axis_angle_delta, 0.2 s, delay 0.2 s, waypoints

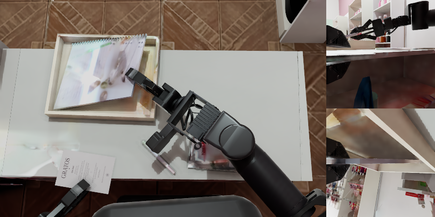R 456 112 69, 62 74 -25, 5 28 96, 9. L 155 238 2, 76 -64 -9, -7 6 -100, 26. Camera 148 -2 860, 26 3 -97, 2 -100 -3

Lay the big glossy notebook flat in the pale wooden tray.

right position: -0.2 -0.4 -0.6; rotation: -0.98 0.20 -0.01 13.6; gripper: 3.0
left position: 0.0 0.0 0.0; rotation: -0.34 0.49 -0.80 0.1; gripper: 2.5
